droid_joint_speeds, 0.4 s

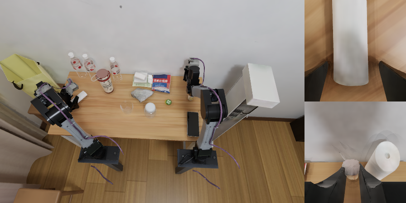R joints 6 114 62 31 6 3, 539 -237 85, 94 -1 -35, -1 -100 -1, 18. L joints 47 116 79 -49 35 84, 308 509 21, 45 -35 -82, -62 -79 0, 82. Camera -171 -13 977, 47 1 -88, 4 -100 1

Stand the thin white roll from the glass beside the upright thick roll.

[0.00, 0.00, 0.01, 0.00, 0.00, 0.00, 1.00, 0.00, 0.00, -0.01, 0.00, 0.00, 0.00, 0.04]
